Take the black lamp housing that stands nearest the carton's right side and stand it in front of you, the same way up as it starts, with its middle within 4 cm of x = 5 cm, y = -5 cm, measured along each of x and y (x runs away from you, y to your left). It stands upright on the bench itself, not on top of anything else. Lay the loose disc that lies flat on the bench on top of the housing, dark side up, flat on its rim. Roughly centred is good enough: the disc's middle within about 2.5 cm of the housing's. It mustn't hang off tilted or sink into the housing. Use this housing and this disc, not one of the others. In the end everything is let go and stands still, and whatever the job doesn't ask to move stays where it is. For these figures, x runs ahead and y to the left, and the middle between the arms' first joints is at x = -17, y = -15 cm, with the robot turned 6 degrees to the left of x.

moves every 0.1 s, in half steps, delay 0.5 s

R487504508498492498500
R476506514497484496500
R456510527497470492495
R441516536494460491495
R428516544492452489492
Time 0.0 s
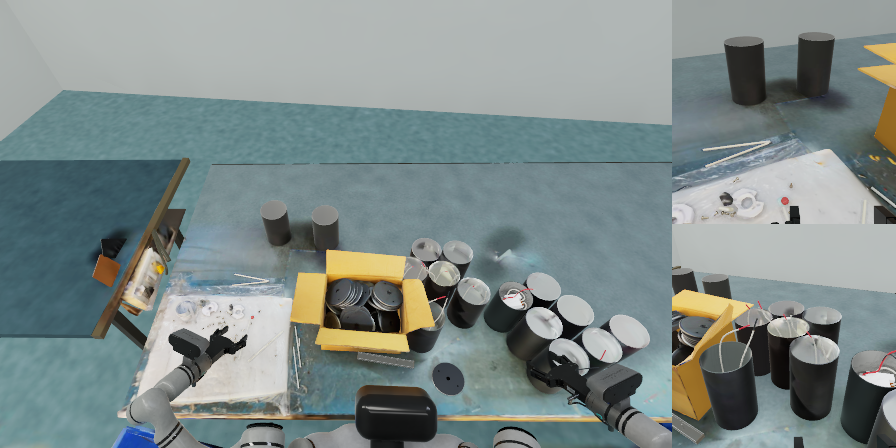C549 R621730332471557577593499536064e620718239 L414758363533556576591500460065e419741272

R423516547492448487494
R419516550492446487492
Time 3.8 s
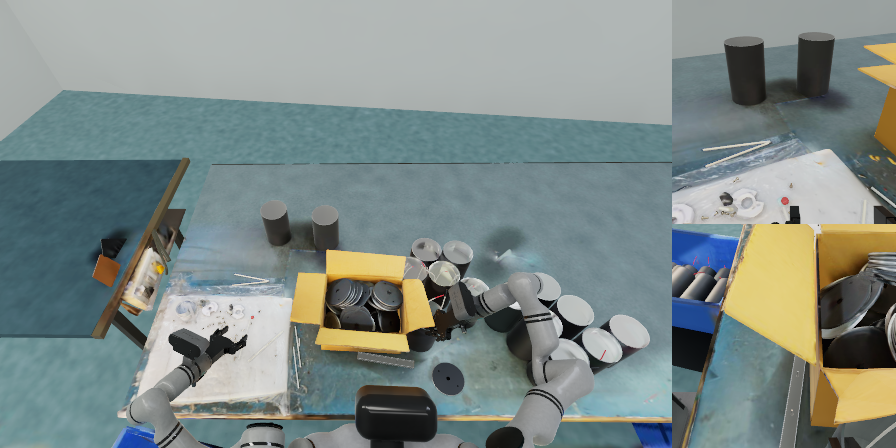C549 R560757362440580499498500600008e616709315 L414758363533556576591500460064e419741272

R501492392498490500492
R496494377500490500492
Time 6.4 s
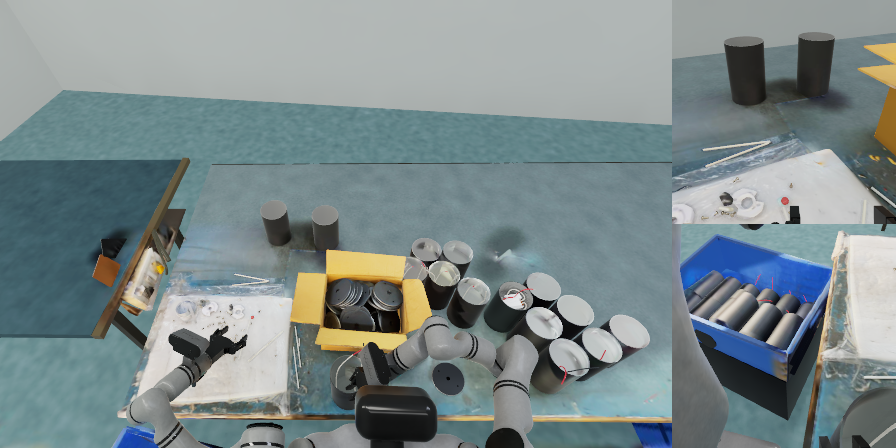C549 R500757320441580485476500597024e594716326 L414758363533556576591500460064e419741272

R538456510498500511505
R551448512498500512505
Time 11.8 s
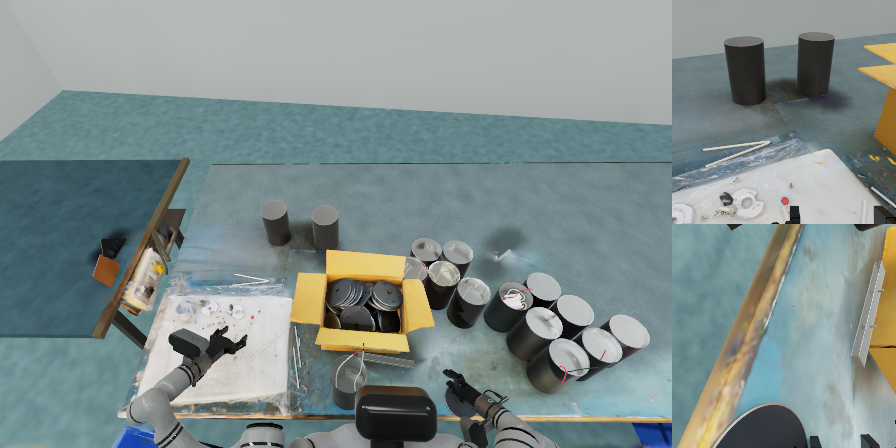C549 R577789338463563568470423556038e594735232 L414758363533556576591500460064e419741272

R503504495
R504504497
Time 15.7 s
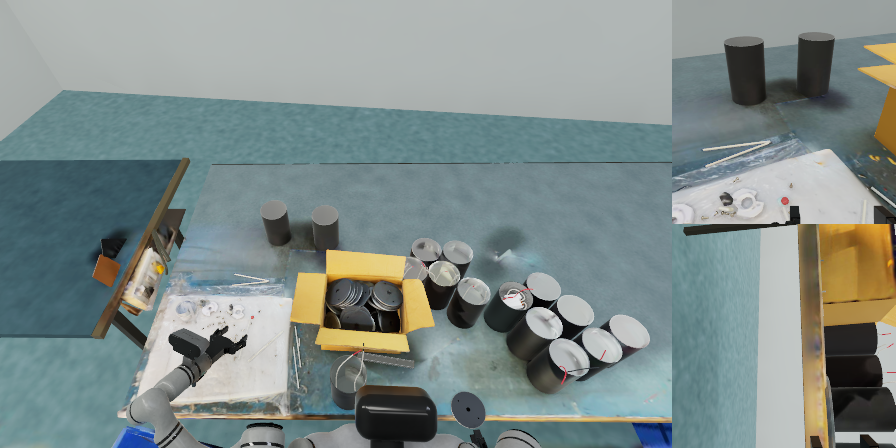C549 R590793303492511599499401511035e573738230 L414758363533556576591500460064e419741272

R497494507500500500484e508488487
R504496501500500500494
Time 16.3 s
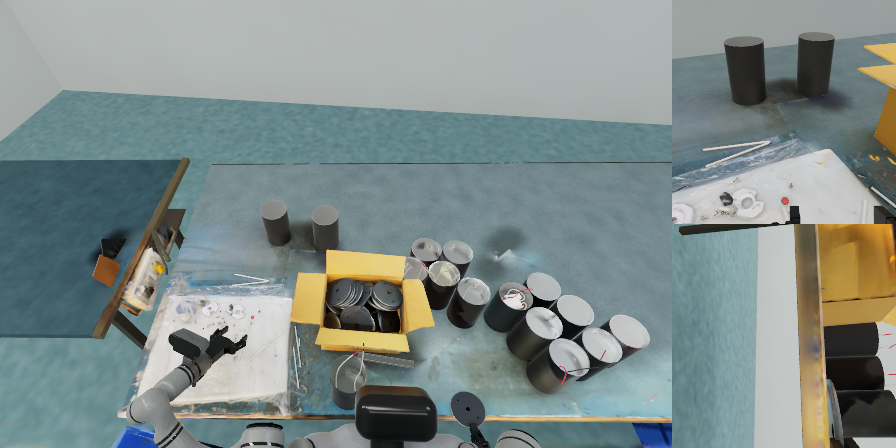C549 R589792308491510599500401510004e572738229 L414758363533556576591500460064e419741272

hold
hold
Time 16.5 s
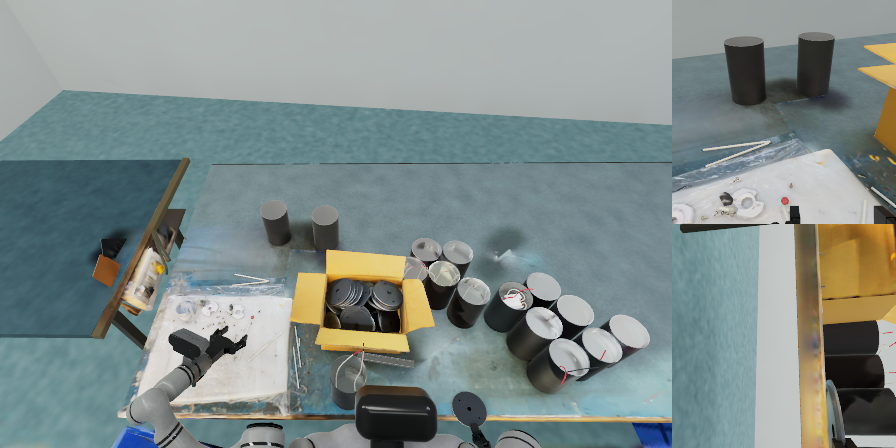C549 R590792308492510599500401510003e572737229 L414758363533556576591500460064e419741272

R499482508502494500497
R499464516504490499497
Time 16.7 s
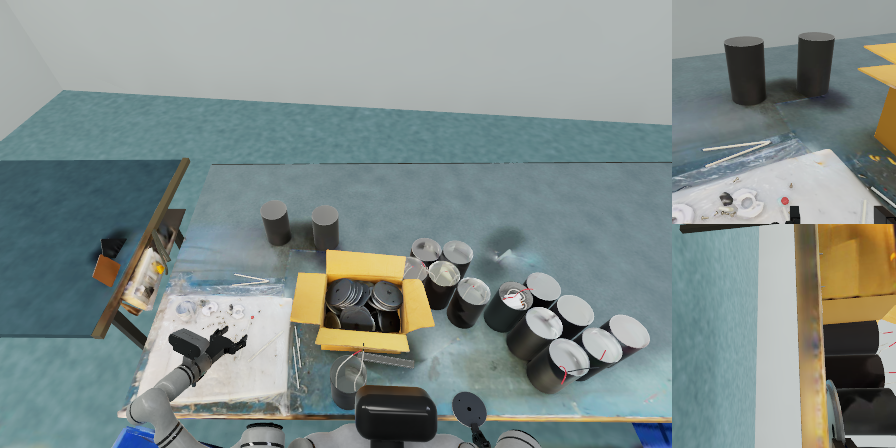C549 R590792308491510599500401510003e573737229 L414758363533556576591500460064e419741272

R486442525506478499497
R470426529506466501497
R450424526506454501497
R432432519504448499497
R422434519502444498497
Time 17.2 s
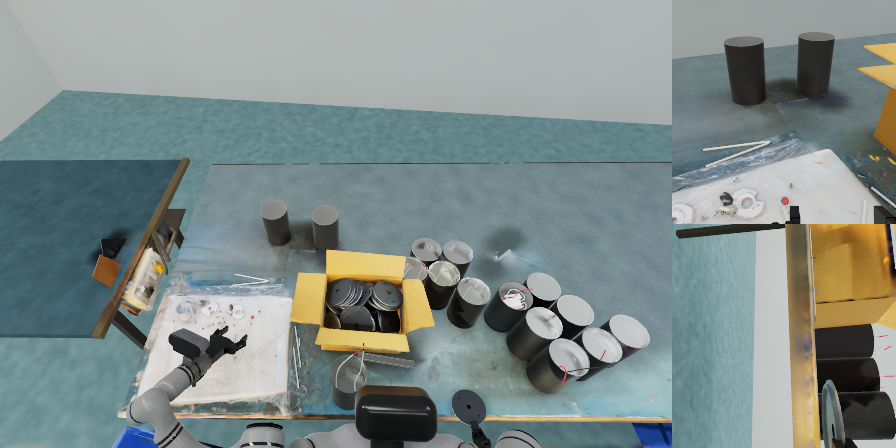C549 R589789310488508599500400509003e573736228 L414758363533556576591500460064e419741272

R422434517502444498497
R422436517504446499497
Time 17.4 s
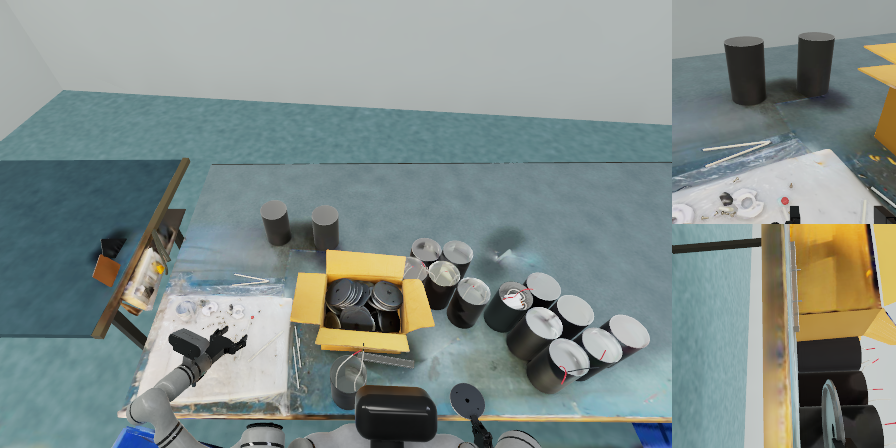C549 R587782313479506598500400506003e576734226 L414758363533556576591500460064e419741272

R424436518504446499497
R414438520504444499497
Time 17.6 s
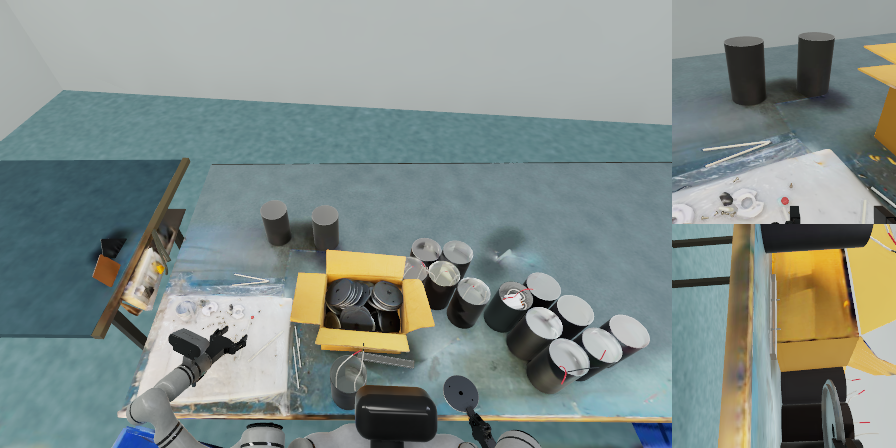C549 R581774316462503593501400504003e581732225 L414758363533556576591500460064e419741272

R404442522504444497497
R390456522504450497497
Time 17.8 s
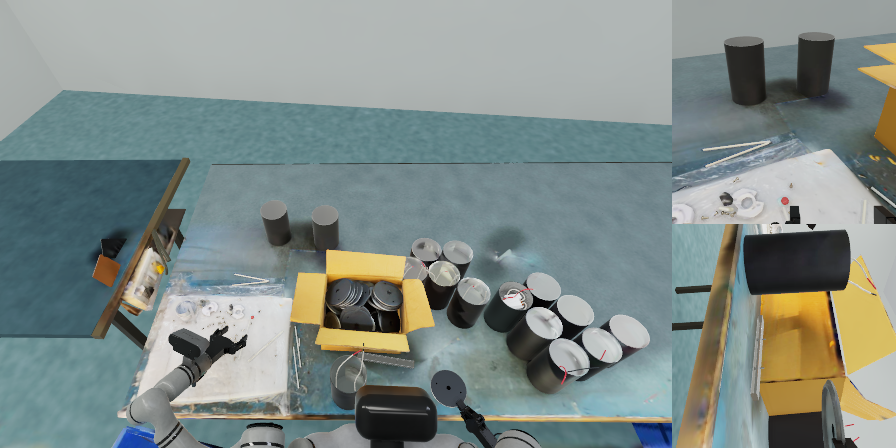C549 R573766318444502583501400503003e588730225 L414758363533556576591500460064e419741272

R382466523506456499497
R376484522504464499497
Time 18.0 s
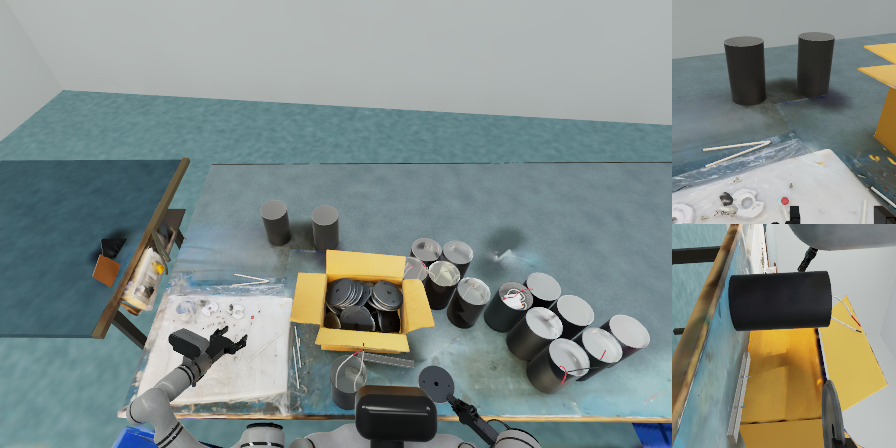C549 R564759320429501571501400502003e596729228 L414758363533556576591500460064e419741272

R374494525504472499497
R390502520504480499497e469550570
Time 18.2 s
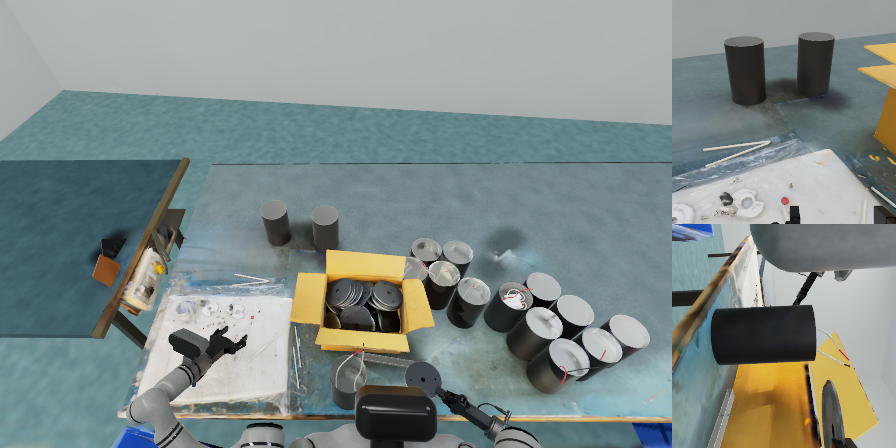C549 R555753322416500555501400502003e604730234 L414758363533556576591500460064e419741272

R404502518504486499497e459546559
R431500513502490502497
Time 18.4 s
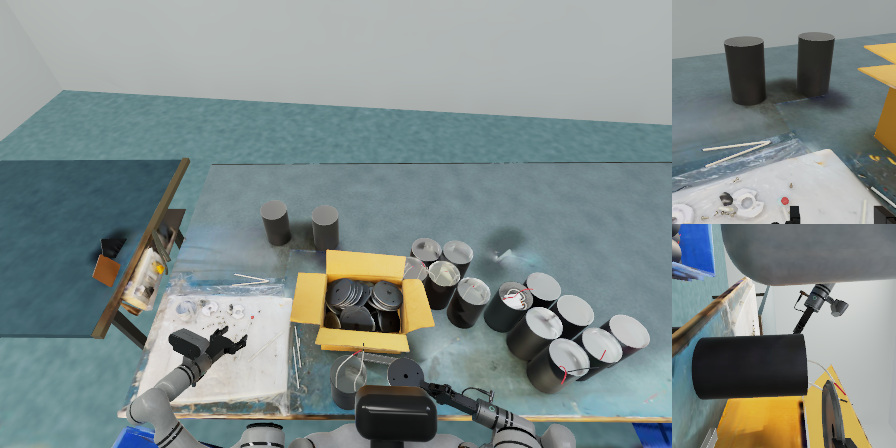C549 R543749324408500539501400502003e610733243 L414758363533556576591500460064e419741272

R457498509502494502497
R481500509
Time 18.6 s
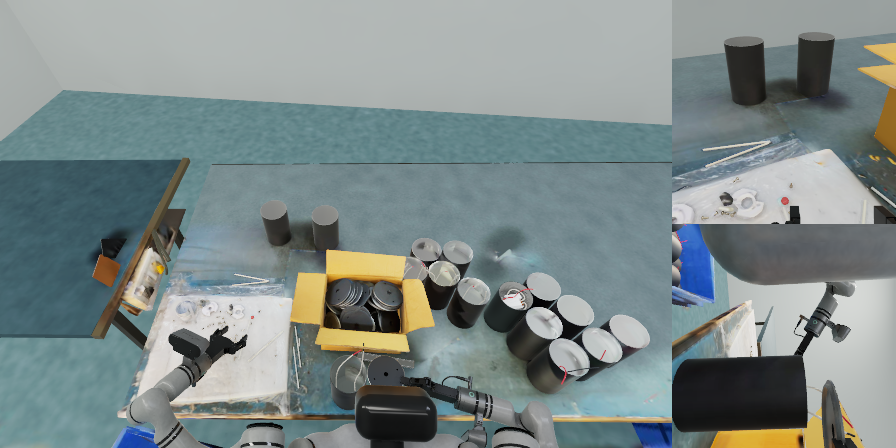C549 R530748326404500528501400501003e611737252 L414758363533556576591500460064e419741272

R493498505
R498500502
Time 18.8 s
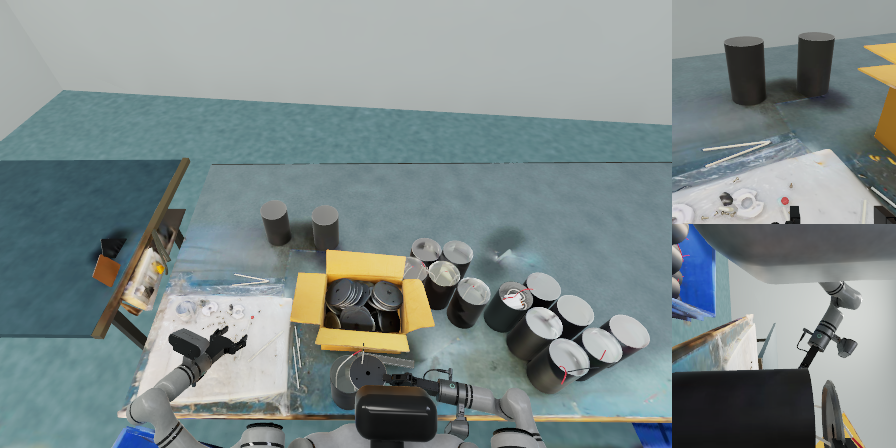C549 R519748328402500521500400501003e608741259 L414758363533556576591500460064e419741272

hold
hold
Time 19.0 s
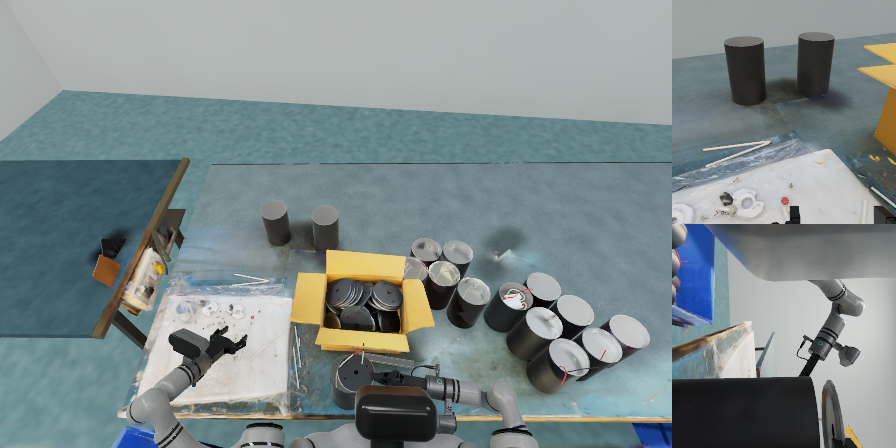C549 R513748329402500518500400500003e606744263 L414758363533556576591500460064e419741272

R504510501
R508518499
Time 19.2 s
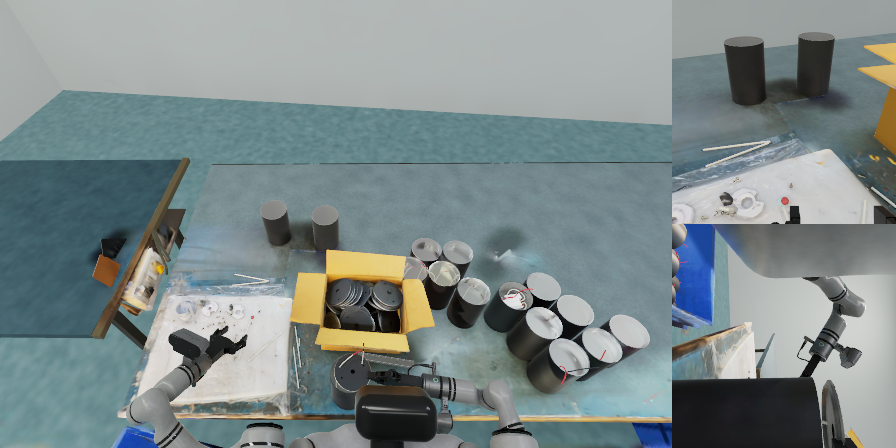C549 R511748329401500517500400500003e605745264 L414758363533556576591500460064e419741272

R506518497
R502514498
R500506500
hold
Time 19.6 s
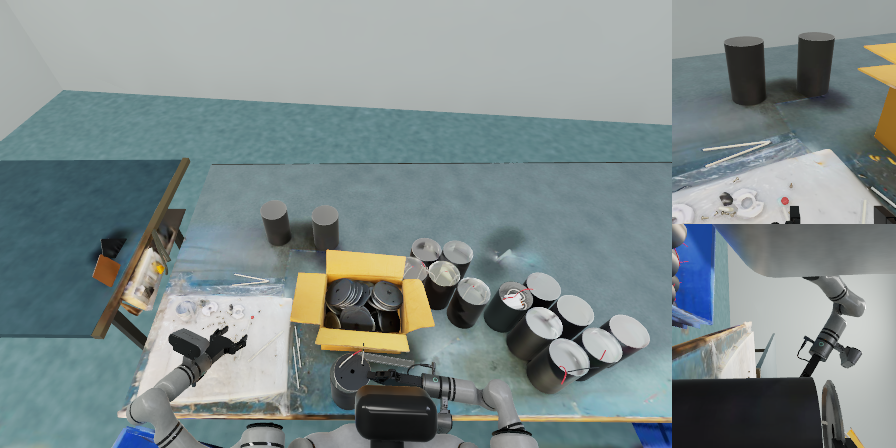C549 R511749329401500517500400500003e605745264 L414758363533556576591500460064e419741272

hold
hold
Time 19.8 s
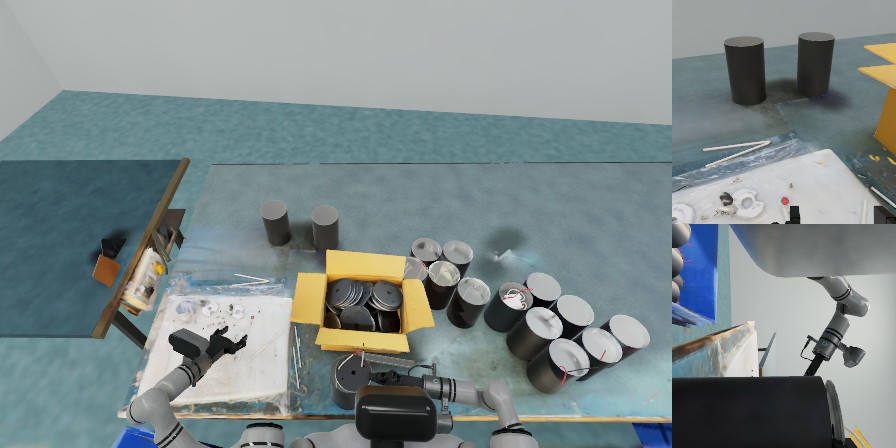C549 R512751329402500517500400500003e605745264 L414758363533556576591500460064e419741272

R502502500500500500514
R504500499500500500512
